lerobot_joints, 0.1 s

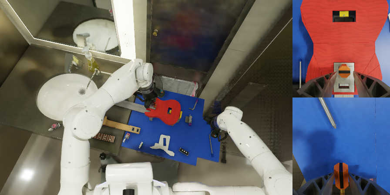R joints -90 20 72 -110 -27 -36 45, 370 -447 45, 24 -9 -97, 43 90 2, 15. L joints -29 -94 41 -54 -71 19 -71, 473 -102 137, -8 -25 -97, -95 30 0, 25. Camera 40 -39 1083, 44 -2 -90, -2 -100 1
{"right_j1.pos": -90.1, "right_j2.pos": 19.8, "right_j3.pos": 71.7, "right_j4.pos": -110.1, "right_j5.pos": -26.9, "right_j6.pos": -35.9, "right_j7.pos": 44.7, "right_grip.pos": 18, "left_j1.pos": -29.1, "left_j2.pos": -94.2, "left_j3.pos": 41.4, "left_j4.pos": -54.1, "left_j5.pos": -70.9, "left_j6.pos": 19.1, "left_j7.pos": -71.3, "left_grip.pos": 30}

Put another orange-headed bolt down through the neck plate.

{"right_j1.pos": -88.8, "right_j2.pos": 22.2, "right_j3.pos": 73.4, "right_j4.pos": -111.2, "right_j5.pos": -17.2, "right_j6.pos": -36.0, "right_j7.pos": 47.3, "right_grip.pos": 0, "left_j1.pos": -33.7, "left_j2.pos": -92.8, "left_j3.pos": 41.2, "left_j4.pos": -58.0, "left_j5.pos": -68.8, "left_j6.pos": 17.5, "left_j7.pos": -70.8, "left_grip.pos": 30}
